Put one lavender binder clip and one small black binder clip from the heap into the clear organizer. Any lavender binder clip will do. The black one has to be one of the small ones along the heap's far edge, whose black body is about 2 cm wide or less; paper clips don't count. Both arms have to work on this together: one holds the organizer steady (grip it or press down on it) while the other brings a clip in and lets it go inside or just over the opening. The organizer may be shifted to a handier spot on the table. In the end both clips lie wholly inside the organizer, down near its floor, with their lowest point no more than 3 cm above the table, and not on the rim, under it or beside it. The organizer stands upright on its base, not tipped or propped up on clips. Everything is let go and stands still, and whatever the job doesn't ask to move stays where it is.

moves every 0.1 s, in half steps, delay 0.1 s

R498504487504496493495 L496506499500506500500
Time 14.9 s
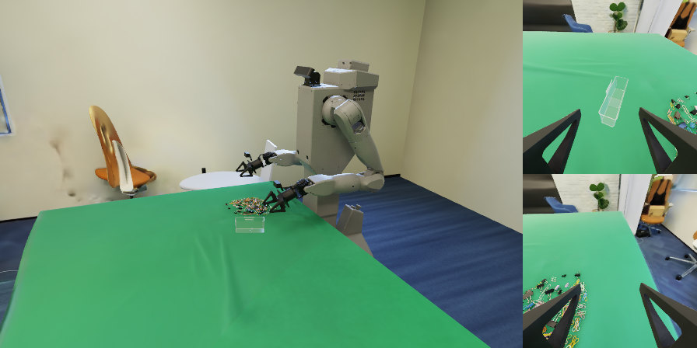C520 R464684754412535468466502594089e615674802 L507688640413539470466498594089e654674699

R489500476508490488495 L493508496497512500500
R483502460513484482487 L486514492497518500500
R474496454518480481491 L482514484496522502500
R471496452518480478486 L480514484496524502500
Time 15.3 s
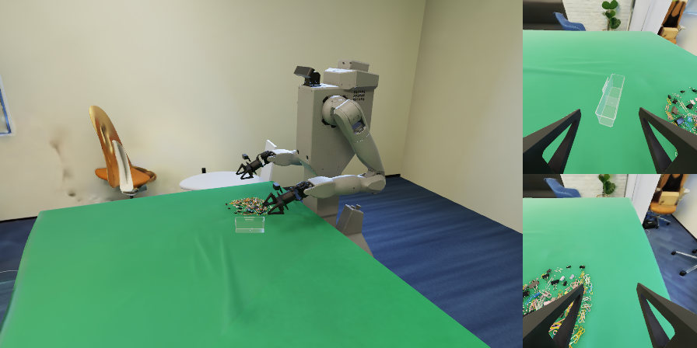C520 R464688747422551463457500590075e607677804 L505692640410539480477497597089e655674692

R473498450518480478491 L481516485494524503500
R471498452518480478485 L481516485494524503500
R473498450519480477491 L481516485496524502500
R471504454522478474486e193408744 L485512486494518500500
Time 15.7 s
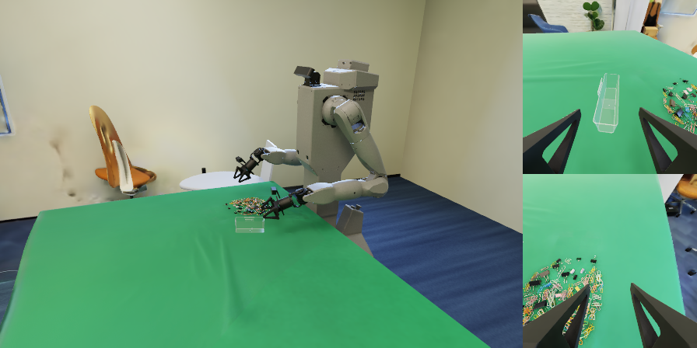C520 R461688736434563458446499584056e589680810 L501696639408538495494497600089e654675680

R474514452531472466491e146372739 L487504488496514502500
R477528449539468455485e107338720 L494500495496508502500
R477538446549462447491e073304691 L496494496
R467544450556464445490e060286649 L499494499
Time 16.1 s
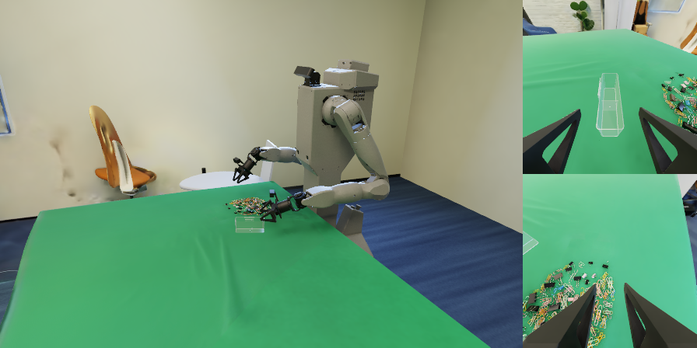C520 R461687725442566452438503579037e569677823 L500697637407538501500499600089e653675674

R463560455564466439495e059270610 L501496499
R463578455568472441500e077270569 L500496497
R457590455570478442500e101282529 L500496500
R451598455574484443500e121292495
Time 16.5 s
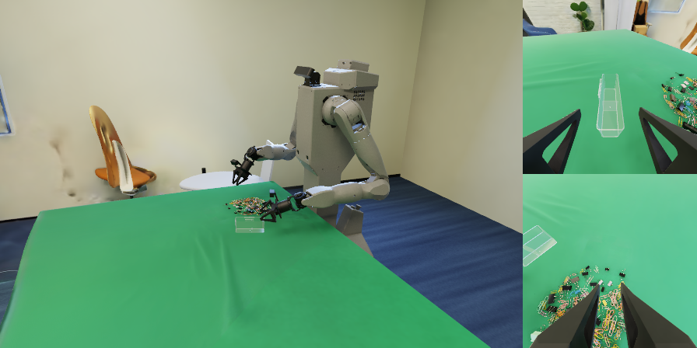C520 R462687711453571447430507571032e548672827 L500697637407538501500499600089e653675673

R447596478572490449500e150292496
R443610482573494453500e176304476
R439618490572496457500e201314464
R433624498569500460500e226324454
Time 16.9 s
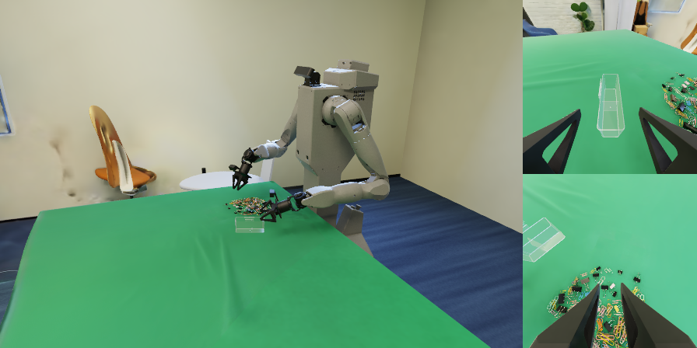C520 R464692702464578449426509566032e530666826 L500697637407537500500500600089e653675673

R432622506567502466500e249332451
R428614513563506471500e270338448
R427606523557508476500e294346454
R425596531550510481500e316352461
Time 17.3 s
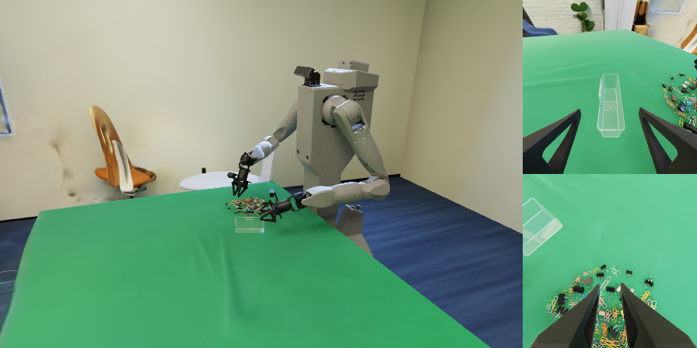C520 R465700697473586456424509564032e516659823 L500697637407537500500500600089e653675673

R425586537545510487500e336360468
R427574541539510490500e356368473
R428562543532512494500e373378478
R432550541525512496500e392390482
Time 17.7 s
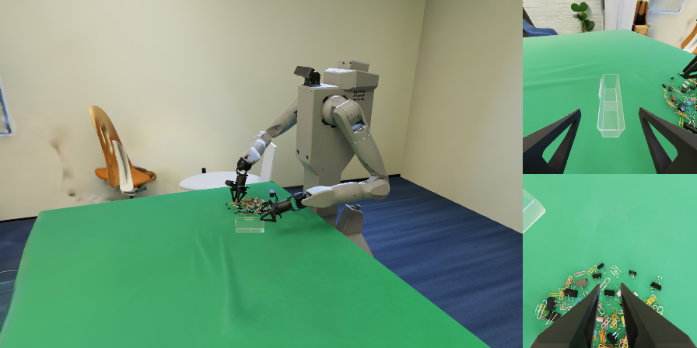C520 R463709697478591466424506565032e503650820 L500697637407537500500500600089e653675673

R436538537520510499500e410402485
R442522531514508502500e433424490
R450504522507508504500e454446493
R459488509502506504500e476468497
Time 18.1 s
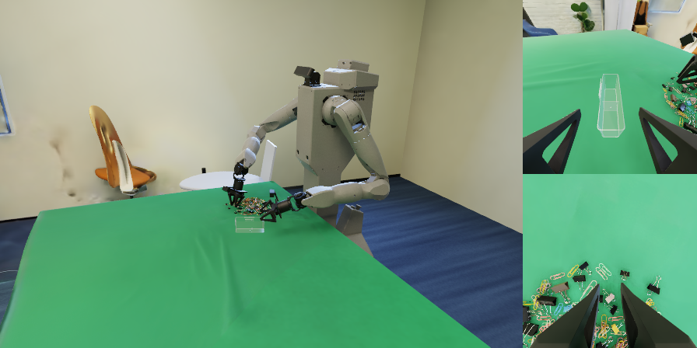C520 R459717702478595476426500567032e494641818 L500697637407537500500500600089e653675673

R473478497
R488486495
R497492497
R498494496
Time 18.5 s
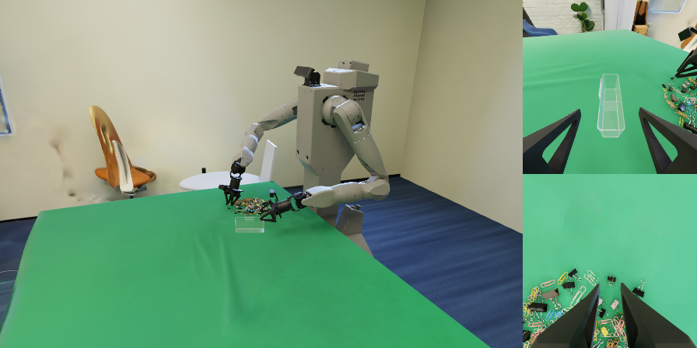C520 R455714702476594475427499568032e491637818 L500697637407537500500500600089e653675673

R496492496
R497492497
R499496499
hold
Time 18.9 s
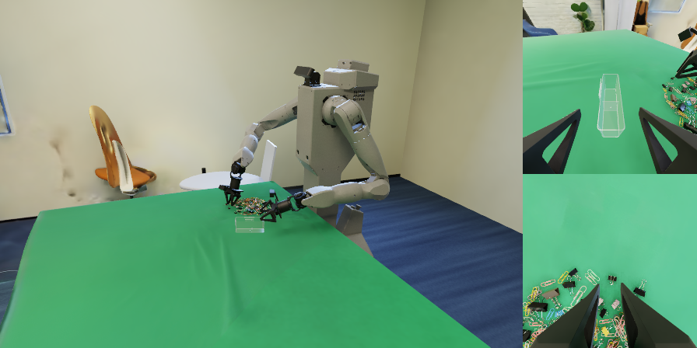C520 R455714701477594475427500568032e491637818 L500697637407537500500500600089e653675673

R494504500
R490508502
R490510502e483478495
R493512499e478474491
R490508496
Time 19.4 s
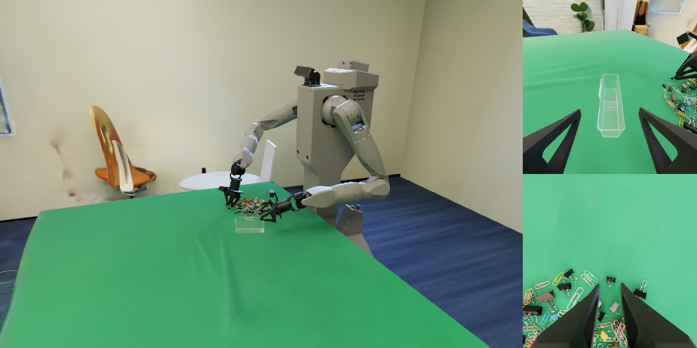C520 R457719703478595476427500568032e491636817 L500697637407537500500500600089e653675673

R481494491
R491502492
R498512493e487488488
R498510493e485484486
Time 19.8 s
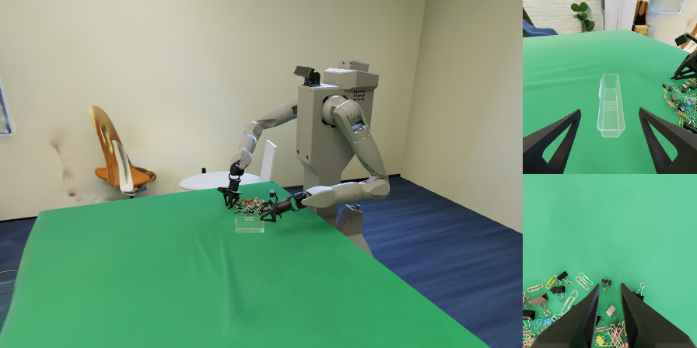C520 R453719703477594476428500569032e489634817 L500697637407537500500500600089e653675673

R497502492
R495504493
R503510494
R505512494
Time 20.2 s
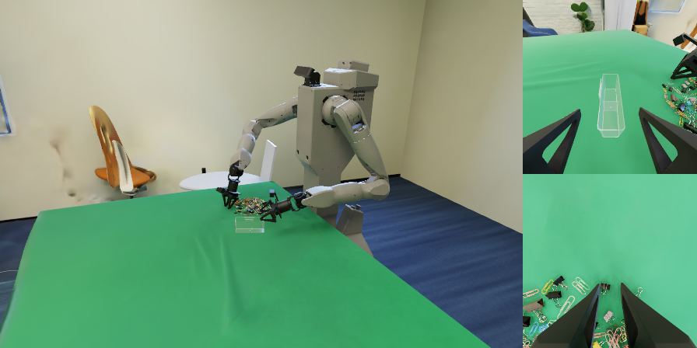C520 R451719702476594475428499569032e487632816 L500697637407537500500500600089e653675673

R507512495
R505510494
R500500500
hold
hold
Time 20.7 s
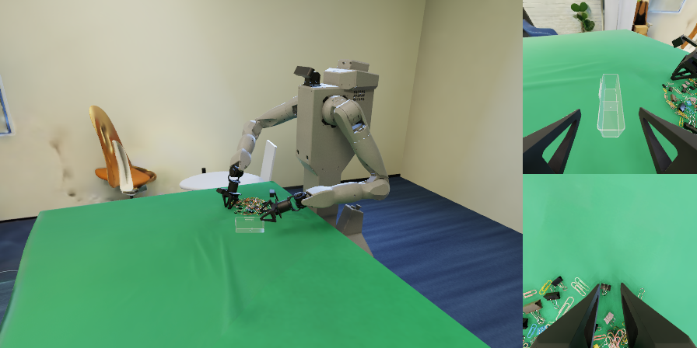C520 R452719702476594475428500569032e487632816 L500697637407537500500500600089e653675673

hold
R501502499501500501477
R501500499501500501477
R499500501501500501489
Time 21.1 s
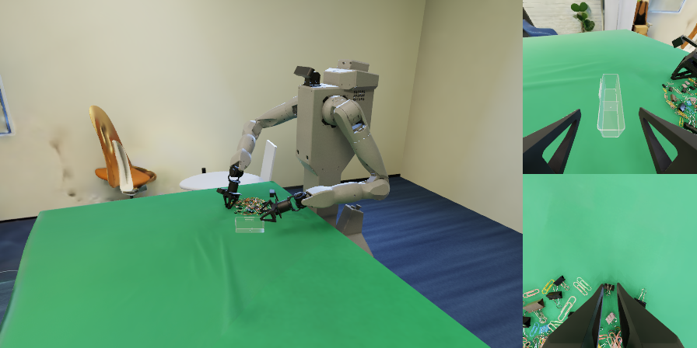C520 R452719702477594475428500569015e487632816 L500697637407537500500500600089e653675673

R500500500500500500495
R500500500500500500494
R500500500500500500494
R500480500 L494528500501500499489
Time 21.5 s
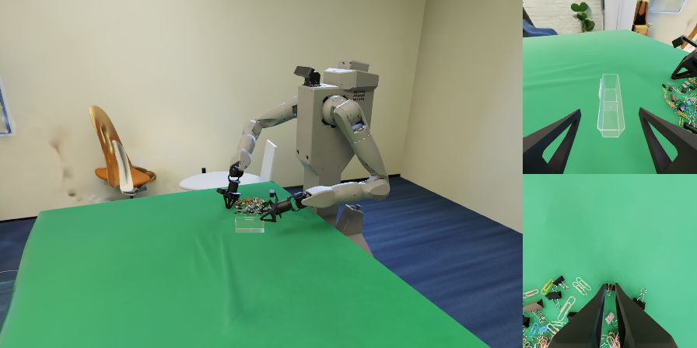C520 R452719702477594475428500569015e487632816 L500697637407537500500500600089e652675673

R500458500 L489558500501500499489
R497454500 L487568502501500499493
R500440494 L490550502500500500494
R494426492 L490534502501500501494
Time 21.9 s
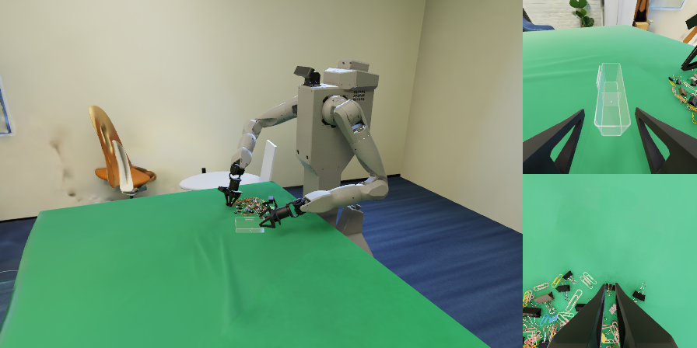C520 R453714702476594476428500569015e486630816 L499708637408539500500500600075e651676674

R497418489 L490526502
R502426469500490500490e468452484 L492516503500500500466
R505438453500482500490e463448466 L496508502500500500466
R500456459500486500490 L499500501500500500479
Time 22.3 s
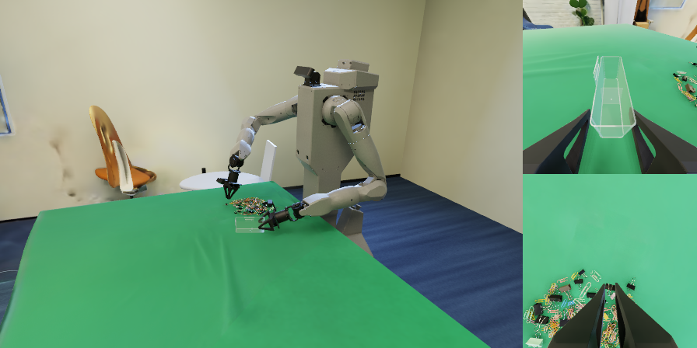C520 R453702700477595477425498566015e483625815 L497711637407538500500500600043e649677674

R503466443500478500490
R507480439501468499490 L497498500501500501495
R510492427504464498490e472472433 L485500511500500500495
R514494420503464497490e471472422 L471496522500500500505
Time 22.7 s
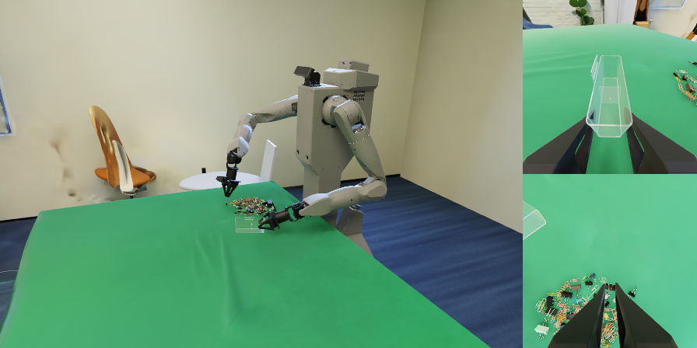C520 R454697688484595473414500551015e478619807 L497711637407538500500500600043e648677674

R510494436503474500490 L473494524
R500482429500476503490 L463498531
R506488426503472500490 L455504537
R505496442503476500490 L458498534
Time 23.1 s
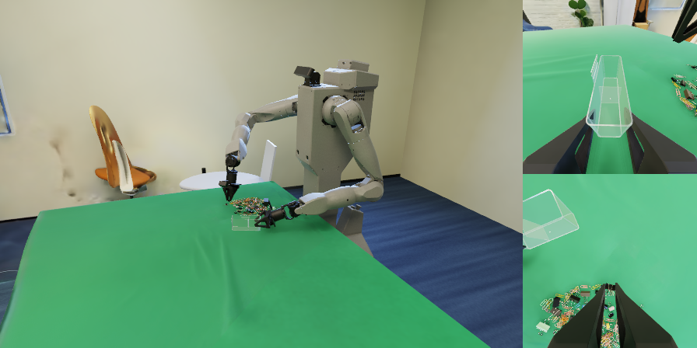C520 R455697676490596473406499533015e475616794 L490711643407537500500501600043e644679676

R511492432501474499490 L456500539
R511492432501472499490 L458506534
R500494441503478500490 L460506528
R506488443500476500490 L464502527
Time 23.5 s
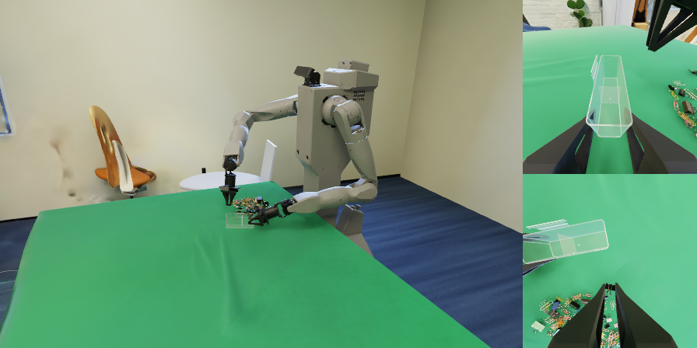C520 R458698665496596474401500516015e473611782 L482711650407537500500500600043e638681679

R505490453501474499490 L475506521
R500492462501476501490 L482506513
R497490470500486503490e503504473 L489504509
R502496477499494501490e509526487 L495504506
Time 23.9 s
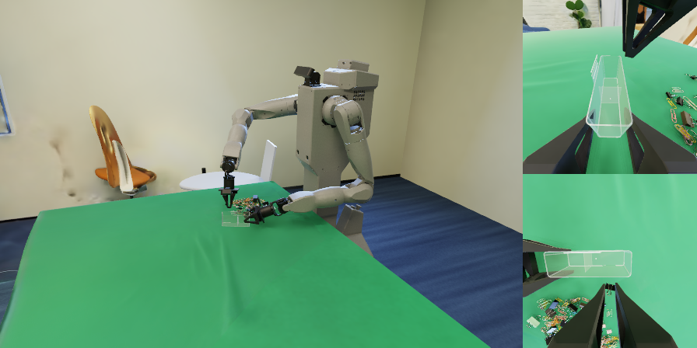C520 R457696658498597474400498500015e472607774 L478711653407536500500500600043e634682680

R506504481
R511528497
R512520492
R511508483
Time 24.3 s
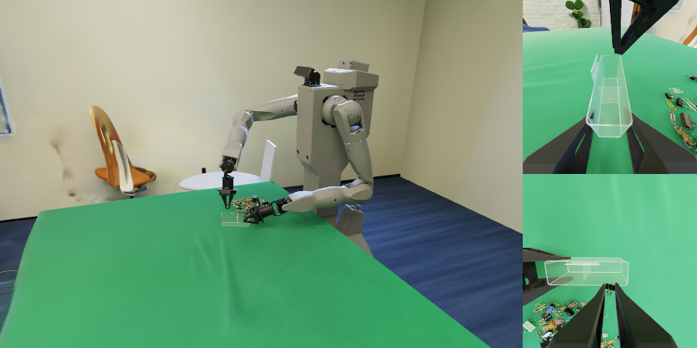C520 R457699656499597474400499501015e473610771 L478711653407537500500500600043e633682680

R509506481e511524485
R505504486e510526493
R504502493
R510510504
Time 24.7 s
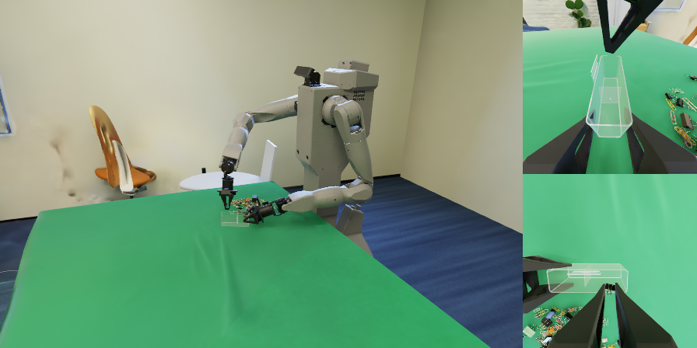C520 R457697653498596473400499501015e474612770 L478711653407537500500500600043e633682680

R506504503
hold
hold
hold
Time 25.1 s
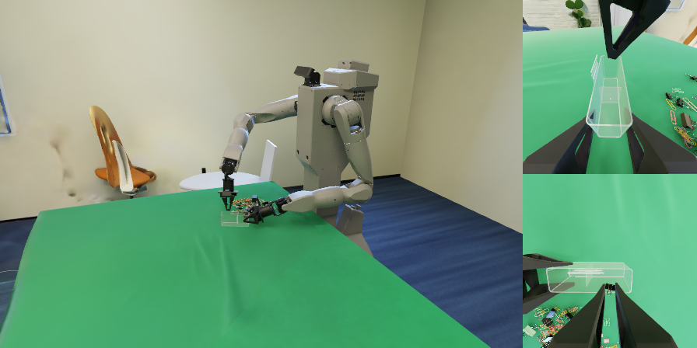C520 R458699654499596474400499501015e474613769 L478711653407537500500500600043e633682680

hold
R501514493
R502530489
R502536489
R508540494
R504524498501498499516e511526497
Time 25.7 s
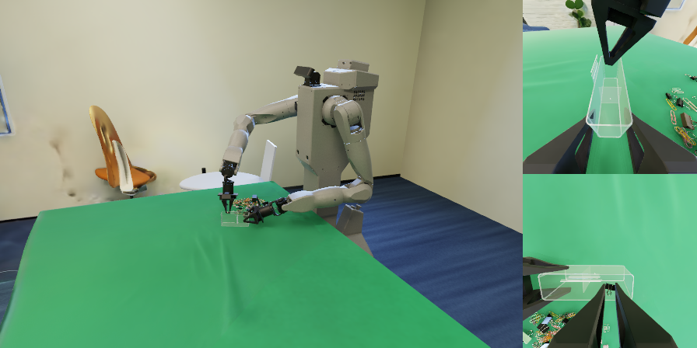C520 R458704652499597474400500501015e476615767 L478711653407537500500500600043e633682680

R500508500500500500516e507518501
R500502500499502499514
R502506504
hold
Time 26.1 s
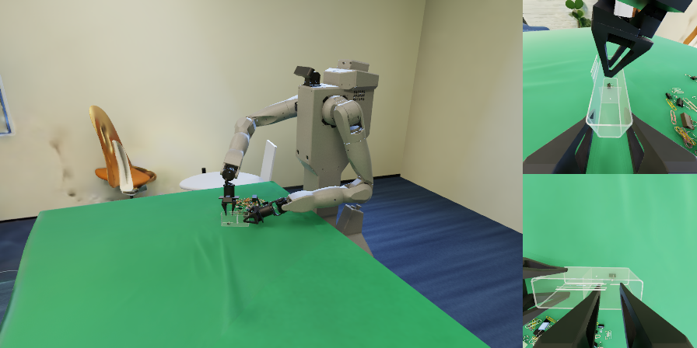C520 R459707652500597475400500500029e477618767 L478711653407537500500500600043e633682680

hold
hold
R499476499
R499454499
R498440528499496501500
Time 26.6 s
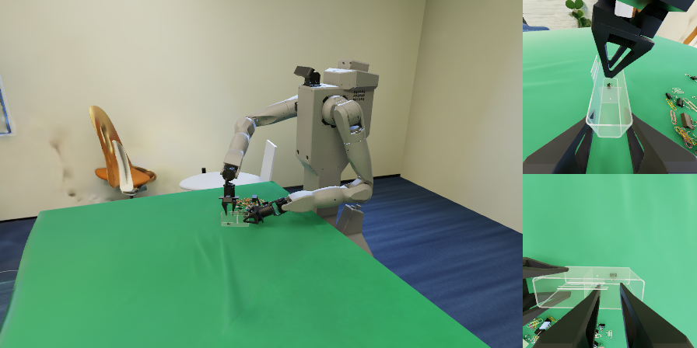C520 R460704652501597475400501500029e476616769 L478711653407537500500500600043e633682680

R491434557497494503500
R486460583499496501500
R485490590499496501500
R489506583497496500500
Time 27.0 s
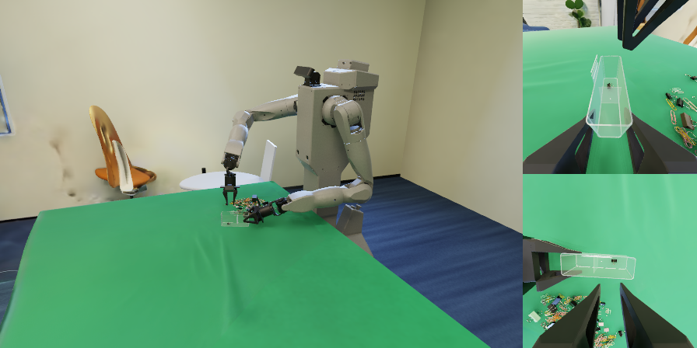C520 R458693662500596472400499496029e472610780 L478711653407537500500500600043e633682680

R500510582499494499500
R502504581499494499500e508510583
R499500575497494500500e512516582
R492500577496496499500
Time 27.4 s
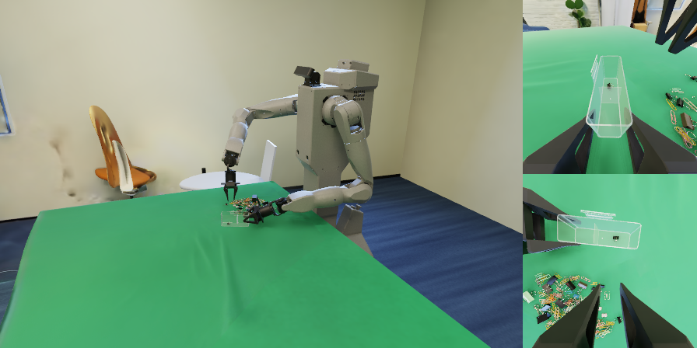C520 R458693676501595469400499491029e472608795 L478711653407537500500500600043e633682680

R501514588500494497500
R502510581
R497500577497496500500e522514580
R495496577496494502500e529520584
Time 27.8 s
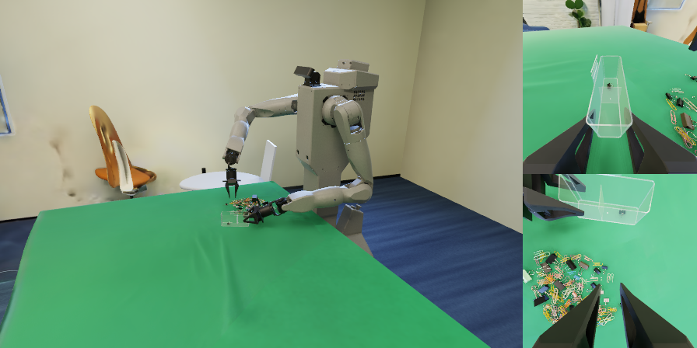C520 R460696692504595470401501487029e475609809 L478711653407537500500500600043e633682680

R495500577494496500500
R508528589500494497500
R508530583500492497500
R500520568497494500500e534524564
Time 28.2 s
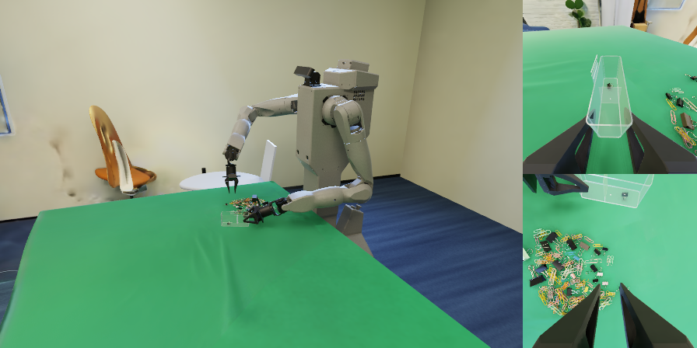C520 R460697706506594468402500482029e479610822 L478711653407537500500500600043e633682680

R496534545e536546544
R501550528e532554524
R520572529503500494500
R518564522504500496500
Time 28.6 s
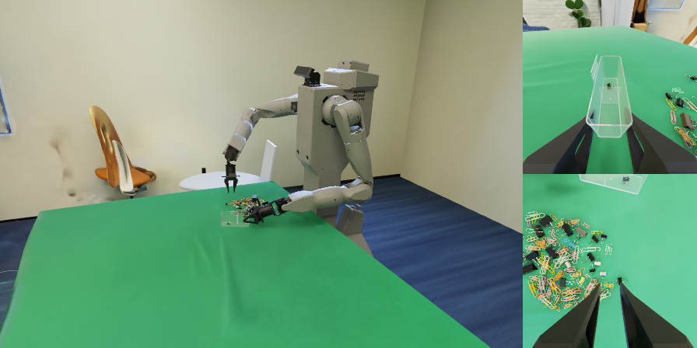C520 R459704712506594466402500481029e484615829 L478711653407537500500500600043e633682680

R503536511
R496518499e514530499
R495514493e514532497
R504522498
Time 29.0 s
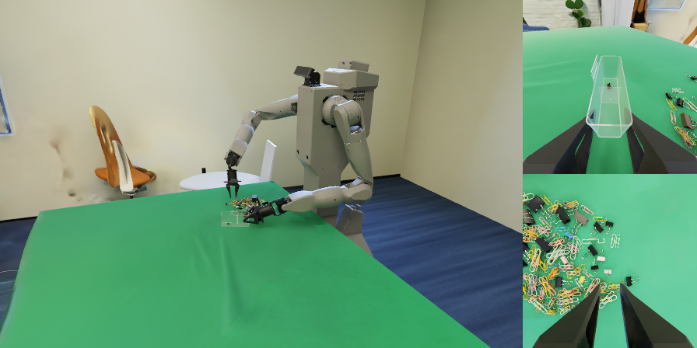C520 R456706712503594465402496482029e486620829 L478711653407537500500500600043e633682680

R517538508503498494500
R510528504
R501518499
R501512496e508520497
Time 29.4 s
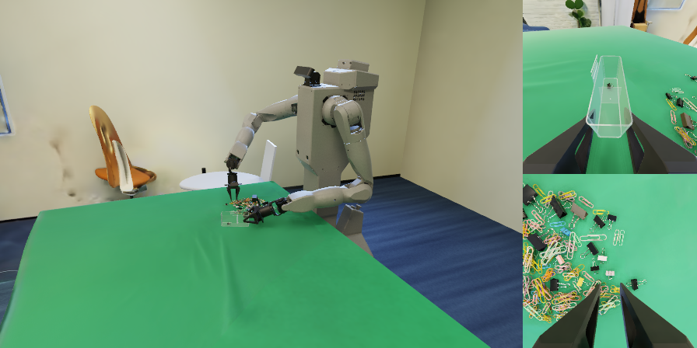C520 R460713714507594467402501481029e487623829 L478711653407537500500500600043e633682680

R501506496e507516498
R501504499
R510512504
R507508501
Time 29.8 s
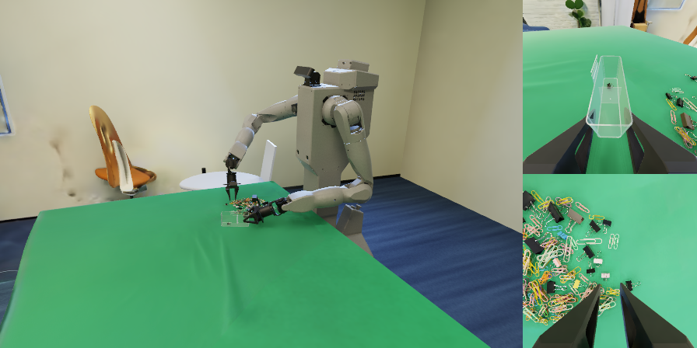C520 R459712713506594466402500481029e488624828 L478711653407537500500500600043e633682680

R503504500
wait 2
R504504496
R507508493500504500500
R508510488
R511512491501506501500
